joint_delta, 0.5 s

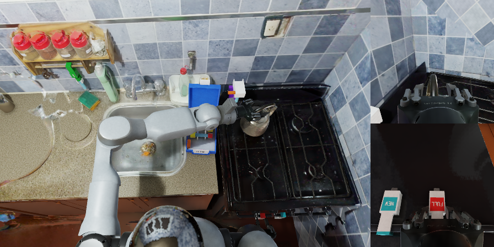R joints 44 -63 -142 96 -152 -26 5, 122 -404 -215, 82 0 -57, 0 100 0, 34. L joints 156 88 -104 -73 -97 6 0, 535 -387 202, 29 -90 -33, -95 -31 0, 51. Camera 21 -42 1143, 43 1 -90, -3 -100 -2

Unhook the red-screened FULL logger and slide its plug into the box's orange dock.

R478503510525505506496466 L478430498411497503484501
